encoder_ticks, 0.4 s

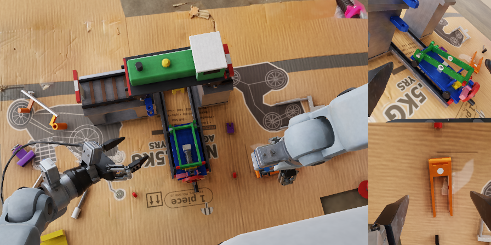R joints 17 47 -112 111 49 -41 1, 246 -205 118, 2 1 -100, 100 1 2, 73. L joints 64 -45 8 -72 -51 -5 47, 365 132 146, 38 -86 -35, -71 -51 49, 101. Camera 110 65 1206, 26 -6 -96, -22 -98 0
2239,2580,773,3311,2602,1586,2062,73,2780,1540,2136,1231,1466,1990,2588,101

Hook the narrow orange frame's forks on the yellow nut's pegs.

2245,2630,724,3278,2651,1634,2103,68,2780,1540,2136,1231,1466,1990,2588,101
